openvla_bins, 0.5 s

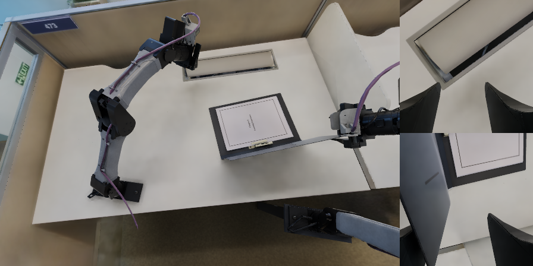R 417 -15 508, -44 8 89, -5 -100 6, 66. L -41 -319 736, 42 -37 83, 86 45 -23, 56. Camera 715, -7 -33 -94

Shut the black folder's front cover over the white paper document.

112 84 153 101 105 191 234 128 128 128 128 128 128 175
